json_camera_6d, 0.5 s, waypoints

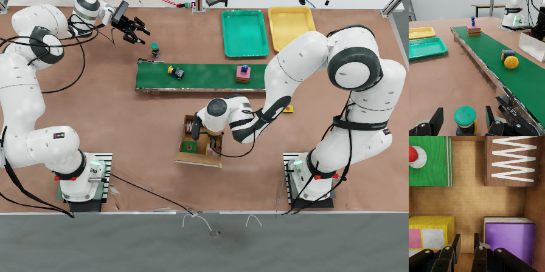R 43 17 1141, -1 33 94, 11 -94 33, 22. L -305 -513 1233, 84 44 32, -34 89 -31, 61. Camera 1124, 1 -33 -95
{"right": {"position": [0.043, 0.017, 1.141], "rotation": [-0.994, -0.110, 0.024, 0.111, -0.938, 0.329], "gripper": 0.022}, "left": {"position": [-0.305, -0.513, 1.233], "rotation": [0.425, -0.153, -0.892, -0.341, 0.886, -0.314], "gripper": 0.061}}

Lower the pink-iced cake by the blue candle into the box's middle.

{"right": {"position": [0.044, 0.013, 1.132], "rotation": [-0.994, -0.108, 0.023, 0.110, -0.938, 0.330], "gripper": 0.007}, "left": {"position": [-0.305, -0.513, 1.233], "rotation": [0.425, -0.153, -0.892, -0.341, 0.886, -0.314], "gripper": 0.061}}
